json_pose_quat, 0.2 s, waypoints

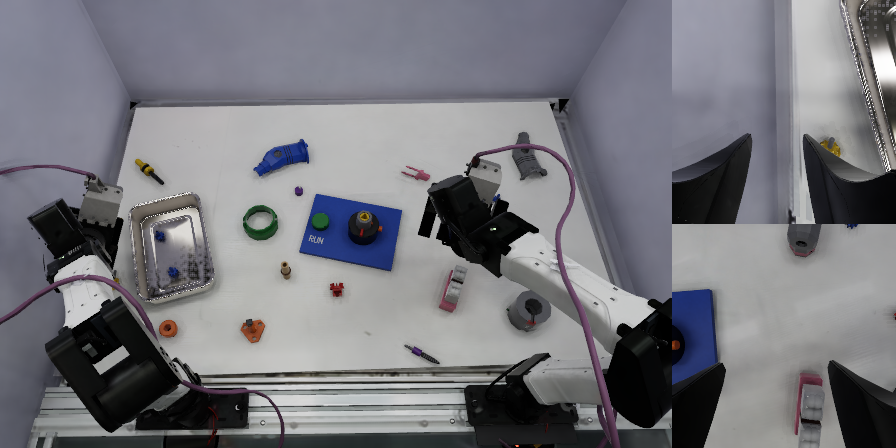R 307 -196 144, 71 -18 -68, -29 -96 -5, 86. L 287 524 110, 67 33 -67, -1 -89 -45, 43. Camera -155 47 969, 50 -1 -87, -1 -100 1
{"right": {"position": [0.307, -0.196, 0.144], "rotation": [0.038, 0.905, -0.143, 0.399], "gripper": 0.086}, "left": {"position": [0.287, 0.524, 0.110], "rotation": [0.213, -0.910, 0.087, -0.346], "gripper": 0.043}}

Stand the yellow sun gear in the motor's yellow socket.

{"left": {"position": [0.265, 0.508, 0.075], "rotation": [0.185, -0.938, 0.076, -0.284]}}
